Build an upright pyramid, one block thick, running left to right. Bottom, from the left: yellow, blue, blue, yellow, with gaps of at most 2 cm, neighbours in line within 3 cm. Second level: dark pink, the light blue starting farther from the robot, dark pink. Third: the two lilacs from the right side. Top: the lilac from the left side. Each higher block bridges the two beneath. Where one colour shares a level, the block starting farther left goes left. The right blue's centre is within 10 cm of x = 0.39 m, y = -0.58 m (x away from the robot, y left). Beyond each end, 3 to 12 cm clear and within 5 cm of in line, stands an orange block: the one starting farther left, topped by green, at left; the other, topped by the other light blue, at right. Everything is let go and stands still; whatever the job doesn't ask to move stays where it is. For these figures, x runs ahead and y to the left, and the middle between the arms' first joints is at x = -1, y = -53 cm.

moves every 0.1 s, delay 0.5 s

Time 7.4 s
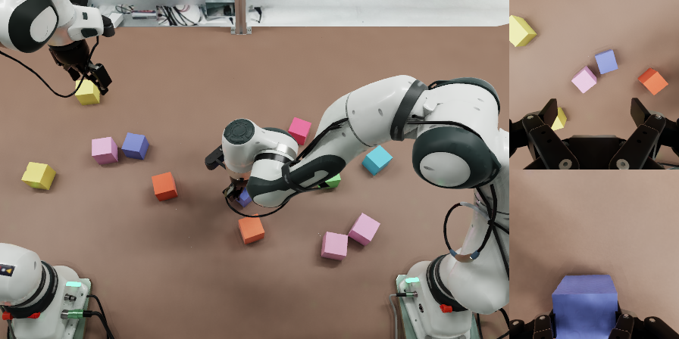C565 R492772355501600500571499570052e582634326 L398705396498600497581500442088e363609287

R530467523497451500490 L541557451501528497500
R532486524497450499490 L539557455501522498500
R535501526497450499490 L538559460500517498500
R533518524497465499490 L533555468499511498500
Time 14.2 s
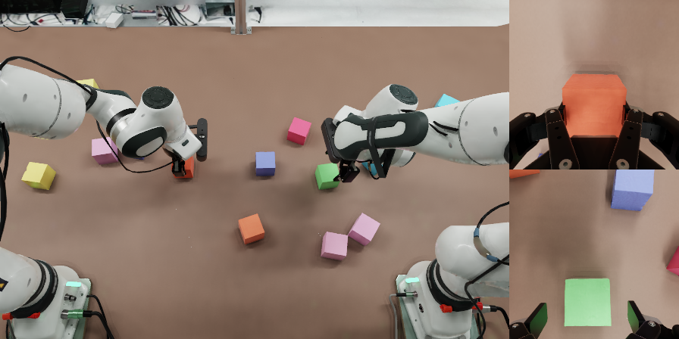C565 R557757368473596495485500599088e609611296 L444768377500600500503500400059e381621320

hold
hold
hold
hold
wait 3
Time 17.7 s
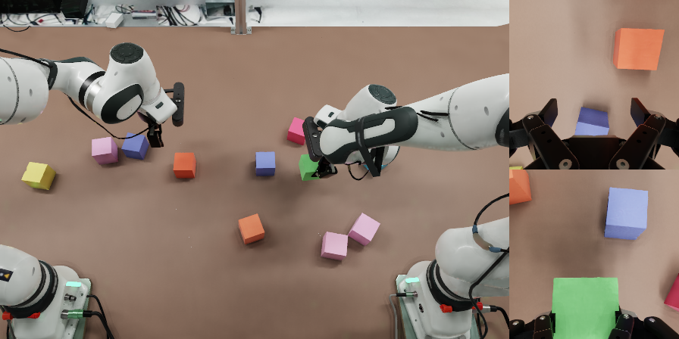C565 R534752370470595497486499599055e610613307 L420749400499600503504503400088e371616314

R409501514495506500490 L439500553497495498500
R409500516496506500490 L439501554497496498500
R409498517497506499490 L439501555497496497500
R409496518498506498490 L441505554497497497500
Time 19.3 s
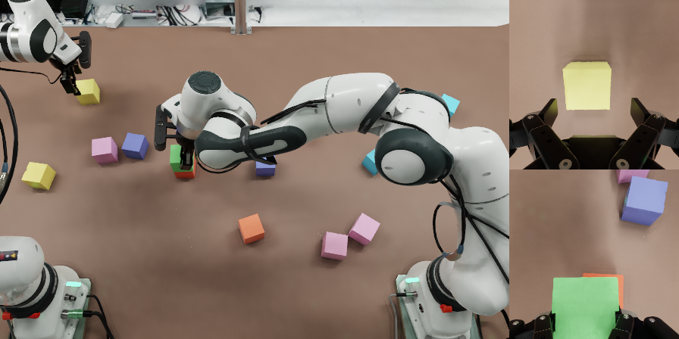C565 R445755374471596497494502600055e570653334 L354760448498600500514500401088e354635343

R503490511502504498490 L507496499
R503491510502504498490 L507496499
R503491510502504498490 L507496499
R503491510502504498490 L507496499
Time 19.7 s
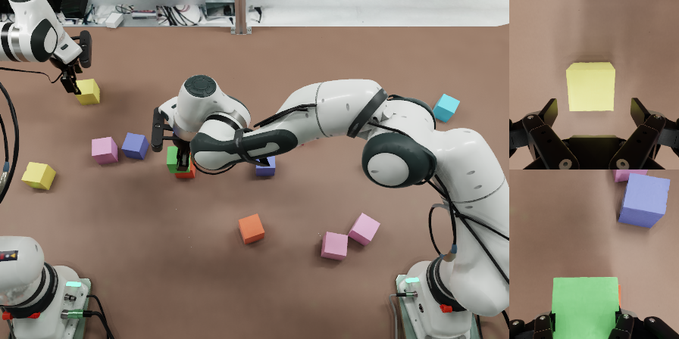C565 R443756375471596497495502600055e568657334 L354759449498600500514500401088e354635343

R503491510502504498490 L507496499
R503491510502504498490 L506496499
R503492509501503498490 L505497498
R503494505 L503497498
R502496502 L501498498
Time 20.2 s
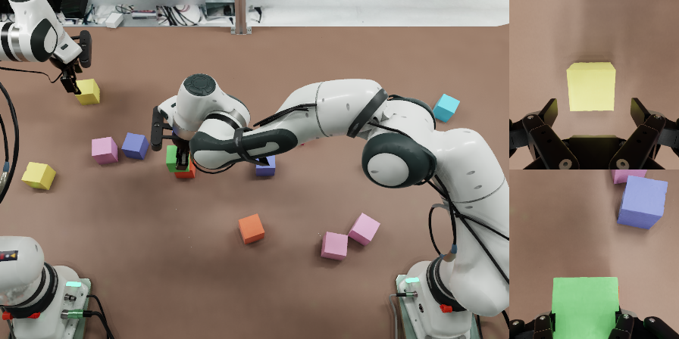C565 R443756375471596497495502600055e568657334 L354759449499600500514500401088e354635343

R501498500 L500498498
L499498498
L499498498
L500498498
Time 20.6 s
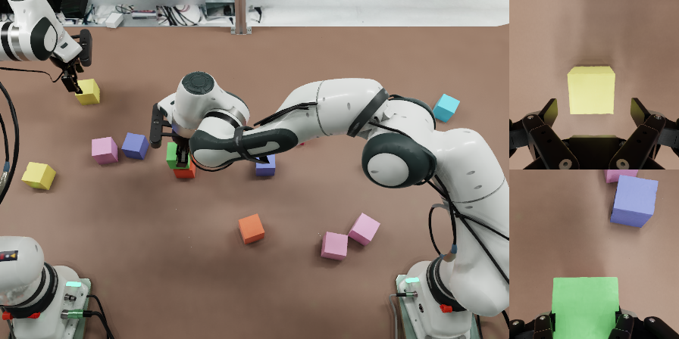C565 R444754378472596499498500600055e568657334 L356759449501600500514500401088e354635343

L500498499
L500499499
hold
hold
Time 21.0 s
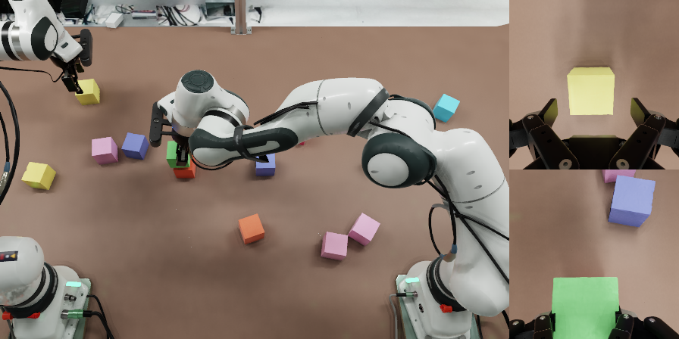C565 R444754378473596499498500600055e568657334 L356759449501600500514500401088e355635344

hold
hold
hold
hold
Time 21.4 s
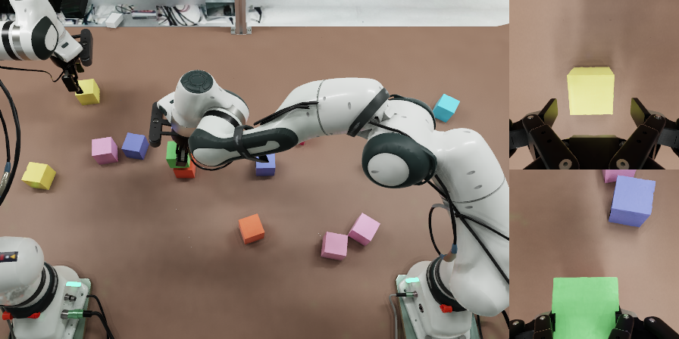C565 R444754378473596499498500600055e568657334 L356759449500600499514499401088e355635344

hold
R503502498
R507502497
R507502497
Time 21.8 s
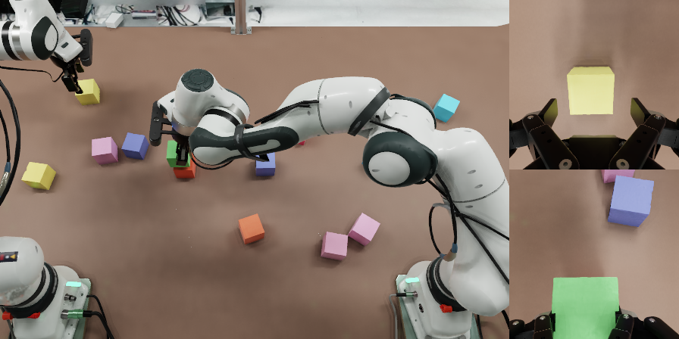C565 R444754378473596499498501600055e568657335 L356759449500600499514499401088e355635344

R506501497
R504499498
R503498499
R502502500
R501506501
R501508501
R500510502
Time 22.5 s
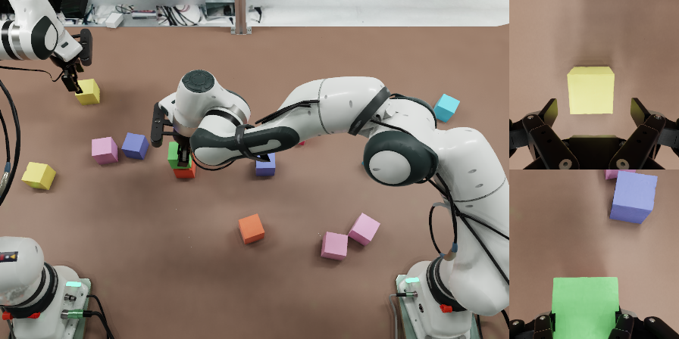C565 R445755377473596498498501600055e569657335 L356758449500600500514499401088e355635343

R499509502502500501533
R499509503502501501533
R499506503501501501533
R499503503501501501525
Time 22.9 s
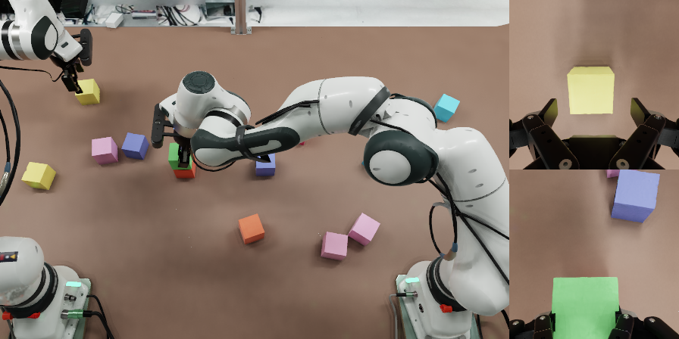C565 R445756377473596498498501600055e569657335 L356758449500600500514499401088e355635343

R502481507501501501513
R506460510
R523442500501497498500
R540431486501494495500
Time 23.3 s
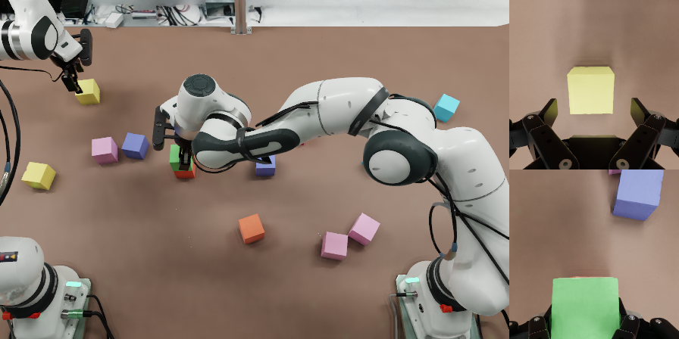C565 R445757376473596498498501600076e569657335 L356758449500600499514499401088e355635343

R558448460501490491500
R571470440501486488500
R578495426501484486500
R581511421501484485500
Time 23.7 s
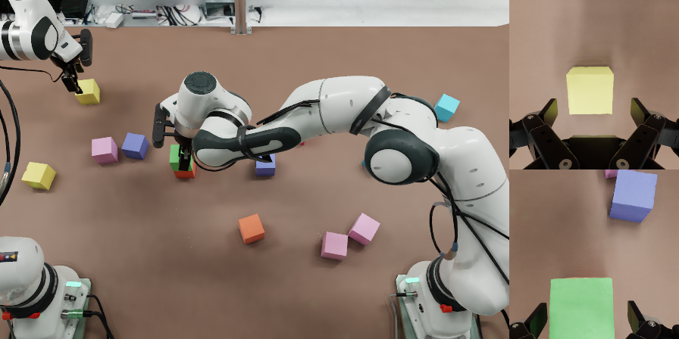C565 R446751379472596499499500600088e571653335 L356759449500600499514499401088e355635343

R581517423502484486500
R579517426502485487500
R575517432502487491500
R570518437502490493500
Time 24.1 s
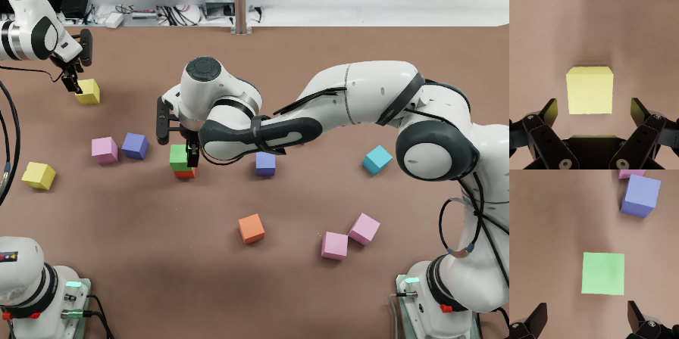C565 R461739363484599498486499599088e580638328 L356758449500600499514499401088e355635343

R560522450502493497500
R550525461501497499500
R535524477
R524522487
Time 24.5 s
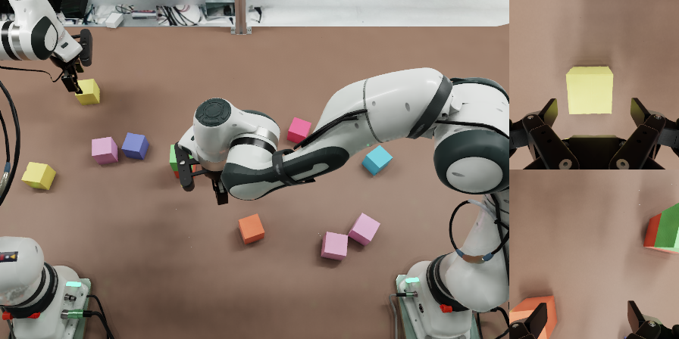C565 R481747339498600499472501596088e586627319 L356758449500600499514499401088e355635343

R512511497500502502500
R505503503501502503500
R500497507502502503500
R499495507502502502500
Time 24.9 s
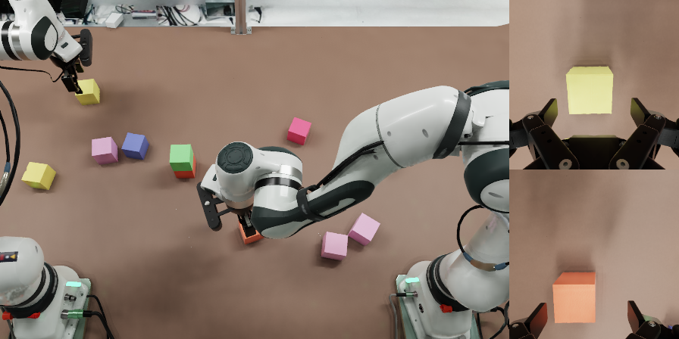C565 R495756326502600499466502594088e590622313 L356758449500600499514499401088e355635343

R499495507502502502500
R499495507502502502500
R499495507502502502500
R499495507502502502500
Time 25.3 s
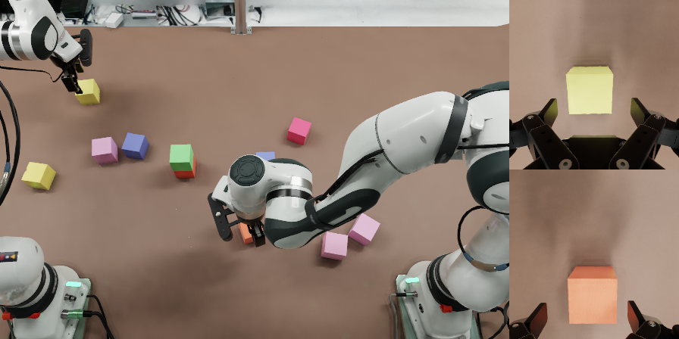C565 R497759324502600498466502594088e590621313 L356758449500600499514499401088e355635343

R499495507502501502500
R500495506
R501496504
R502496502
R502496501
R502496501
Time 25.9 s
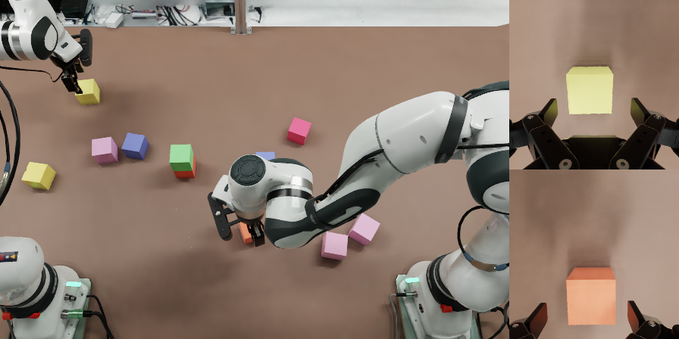C565 R497759325501600498467502594088e590621313 L356758449500600499514499401088e355635343

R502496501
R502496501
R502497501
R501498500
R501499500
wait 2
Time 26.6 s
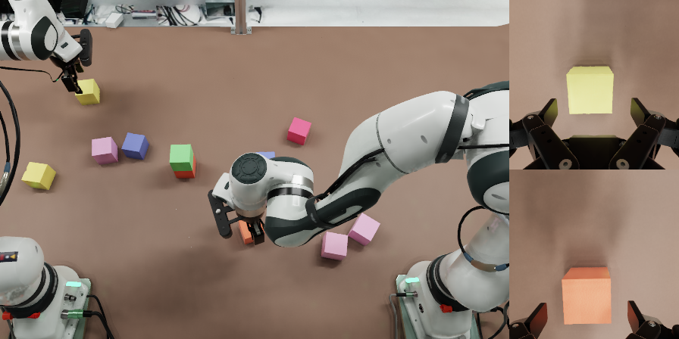C565 R497759326500600500467500595088e591621312 L356759449500600499514499401088e355635343

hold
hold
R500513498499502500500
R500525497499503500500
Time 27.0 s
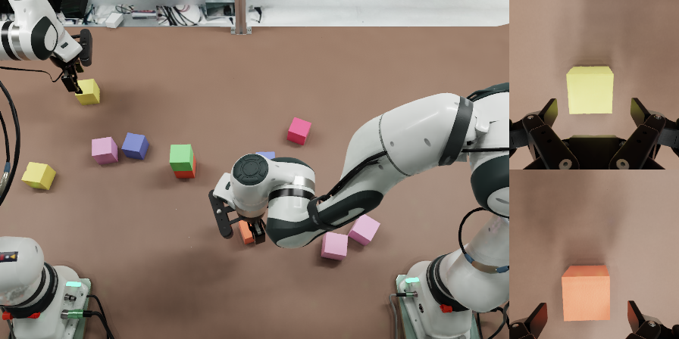C565 R497758326500600501467499594088e591620311 L356759449500600499514499401088e355635343

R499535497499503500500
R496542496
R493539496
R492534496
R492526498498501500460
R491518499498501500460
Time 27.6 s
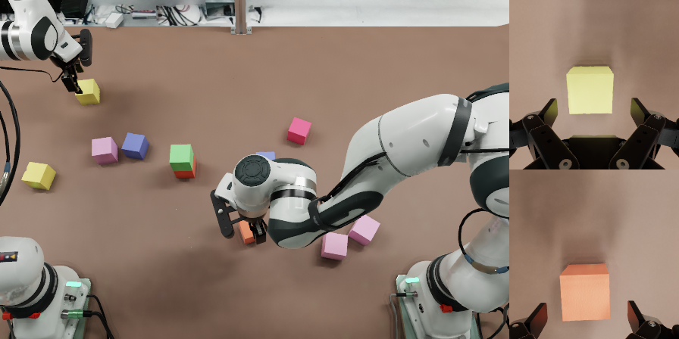C565 R499761326500600502469498595088e590621312 L356759449500600499514499401088e355635343

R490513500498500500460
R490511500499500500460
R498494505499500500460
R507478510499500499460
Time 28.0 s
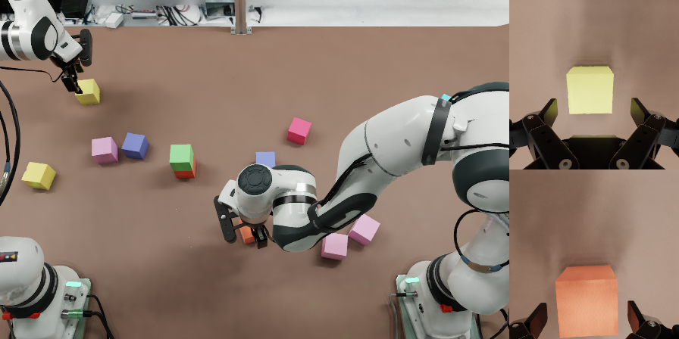C565 R499769325500600501470499595087e587624314 L356759449500600499514499401088e355635343

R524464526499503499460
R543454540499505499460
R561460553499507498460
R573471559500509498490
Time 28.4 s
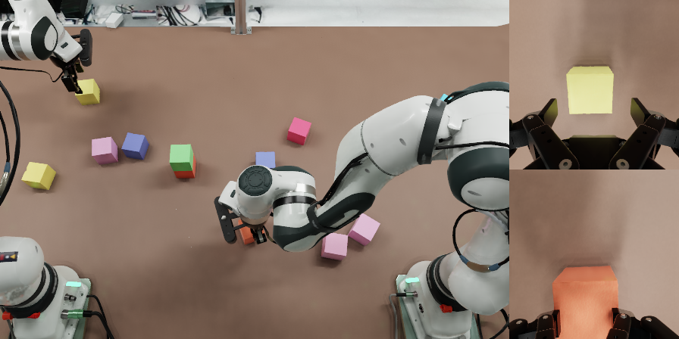C565 R499769326499600501470499595049e588623314 L356759449500600499514499401088e355635343

R577486558500511498490
R576496556499511498490
R572503555499511499490
R568505556499511500490
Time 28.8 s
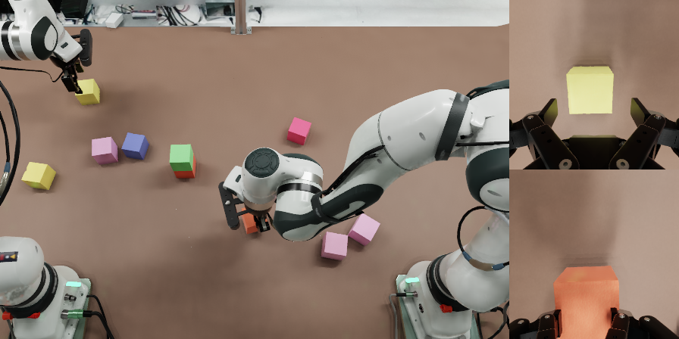C565 R506760336498600500476500597048e594619311 L356759449500600499514499401088e355635343

R563510555499509501490
R559514553498507501490
R548521544498503501490
R537529535
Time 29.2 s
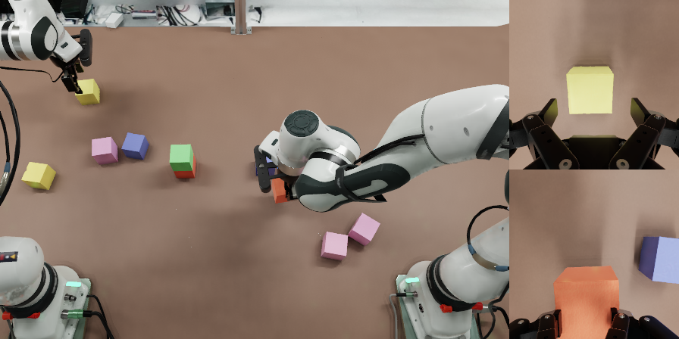C565 R532756358501600501491499600048e605614306 L356759449500600499514499401088e355635343

R520535522497498501490
R509539513497497501490
R500532506497497501490
R496523504497497501490
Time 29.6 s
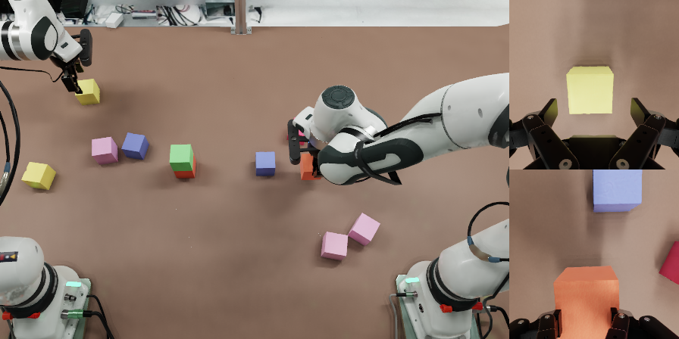C565 R550758374501600502500498600048e608614308 L356759449500600499514499401088e355635343

R494515503497498500490
R494510504498498500490
R494508505
R494508505
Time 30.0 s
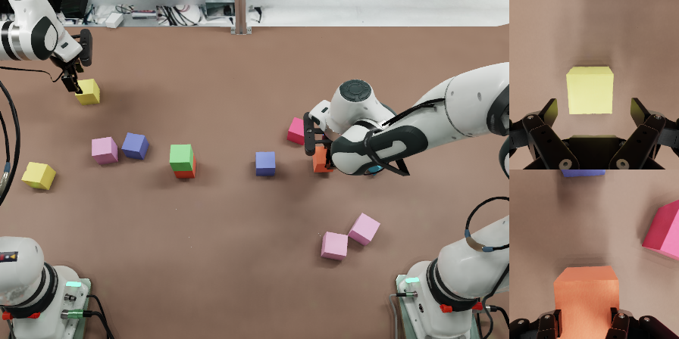C565 R557766379500600502500498600048e609616314 L356759449500600499514499401088e355635343

R494509504
R494509504
R495509504
R495509504
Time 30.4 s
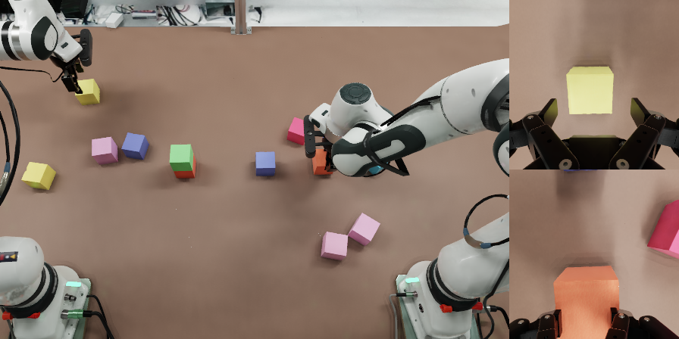C565 R557767379500600502500498600048e609617316 L356758449500600500514499401088e355635343

R495509504
R495509504
R495509504
R495509503
R496508503
R498505502
R499502501
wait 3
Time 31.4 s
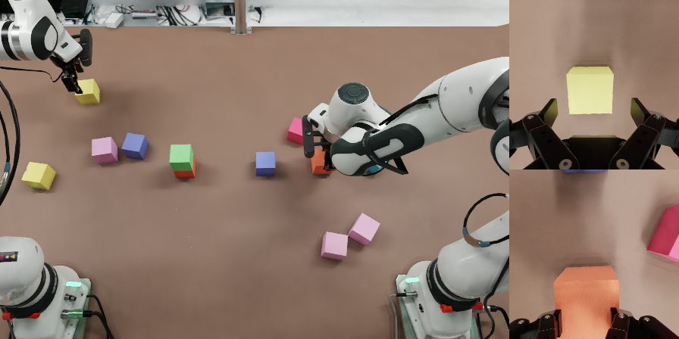C565 R556769380500600501499499600048e609618318 L356758449500600500514499401088e355635343

hold
R506500499 L500512500
R511501498 L500525501
R510501497 L500535502
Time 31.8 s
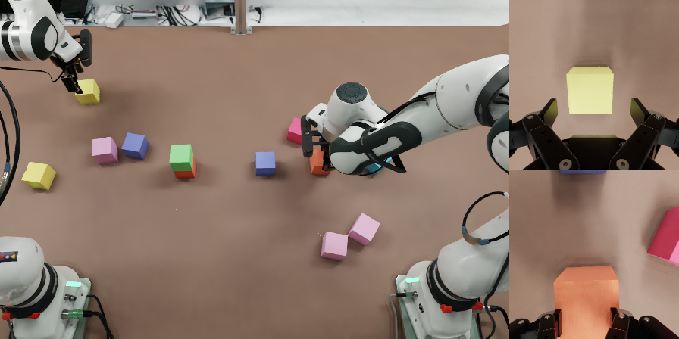C565 R556769380500600500499500600048e609618320 L356759449500600500514499401088e355636344

R508501496 L500540504
R506500494 L499535505
R504500494 L499526505
R503500495 L498515506500500501460
R503499496 L497507506501500502460
R503499496 L497503507501500502460
R503499496 L497503506500500502460
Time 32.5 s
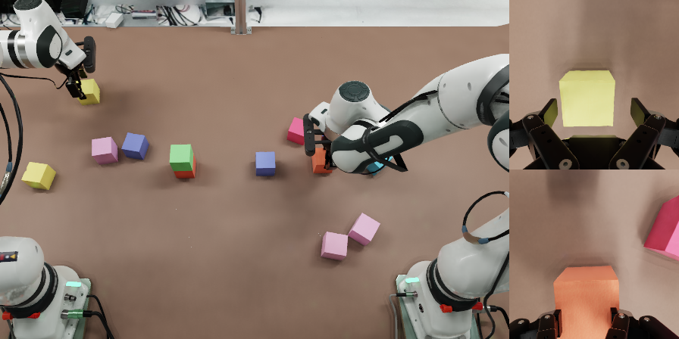C565 R557769381500600500500500600048e609618320 L356768448501600499514499401088e355638346

R502504497 L505487500500500502460
R502509498 L513470495500500502460
R501511498 L534455486500500502460
R501513499 L551444476
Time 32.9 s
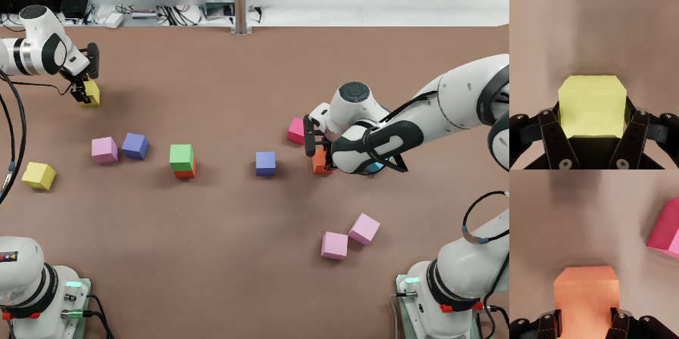C565 R558769380500600500500500600048e609618320 L356772448502600500514500401058e355640348

R501514499500500501540 L568450465498500503490
R501515499500501501540 L576460458498501503490
R500514498499502501540 L579475455498501503490
R500512499499502501532 L578486455499501504490
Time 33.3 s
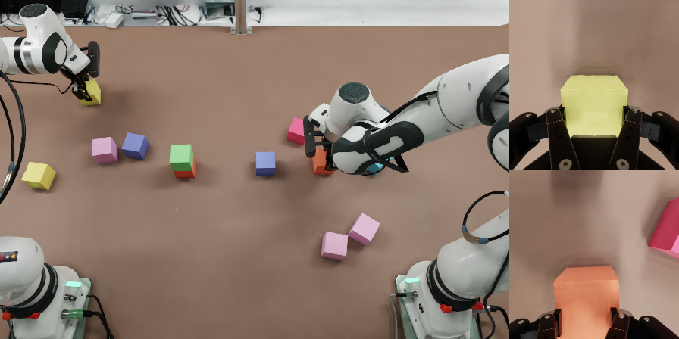C565 R558770380501600500498500600048e609618320 L362766449503600501514501401058e357637345

R506489501500502501520 L576492457499501504490
R513467503501502501507 L575493460500501504490
R529448504501488501500 L574493463501502504490
R543436502502475500500 L573492466502502504490
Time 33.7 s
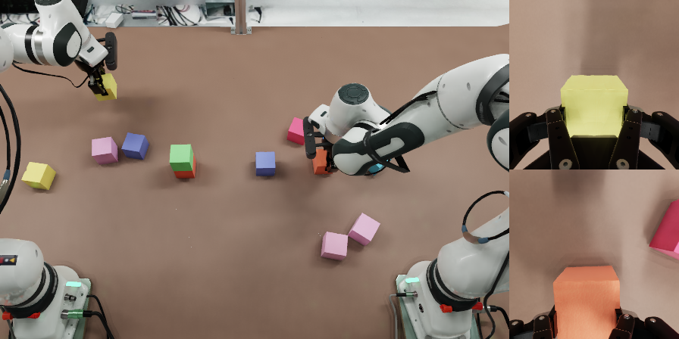C565 R558771380501600500496500600069e609618320 L384755441503600501513500401058e362630339

R540445498502478499500 L546493477502501504490
R548453494503472499500 L547492478502501504490
R552462490502465500500 L551492478502501504490
R563472491501464500500 L564492473502501504490
